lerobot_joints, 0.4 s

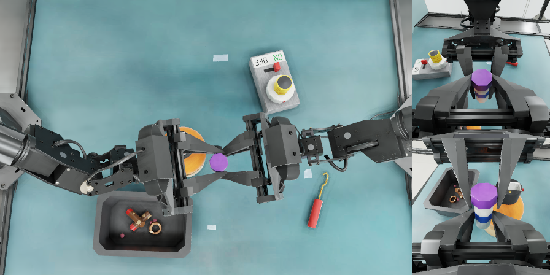R joints 10 7 45 0 -37 -1, -69 -2 139, -14 92 -36, 99 15 0, 23. L joints -19 1 42 -55 -34 41, -70 7 177, 14 -93 -34, -99 -15 -1, 29. Camera -151 35 781, 20 -2 -98, 0 -100 2
{"right_j1.pos": 9.7, "right_j2.pos": 6.7, "right_j3.pos": 45.2, "right_j4.pos": 0.4, "right_j5.pos": -36.8, "right_j6.pos": -0.8, "right_grip.pos": 34, "left_j1.pos": -19.1, "left_j2.pos": 1.0, "left_j3.pos": 41.7, "left_j4.pos": -55.2, "left_j5.pos": -34.4, "left_j6.pos": 41.2, "left_grip.pos": 43}

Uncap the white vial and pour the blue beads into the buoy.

{"right_j1.pos": 10.7, "right_j2.pos": 7.0, "right_j3.pos": 45.3, "right_j4.pos": 0.2, "right_j5.pos": -37.2, "right_j6.pos": -0.6, "right_grip.pos": 0, "left_j1.pos": -19.2, "left_j2.pos": -1.6, "left_j3.pos": 40.5, "left_j4.pos": -57.4, "left_j5.pos": -33.5, "left_j6.pos": 44.0, "left_grip.pos": 0}
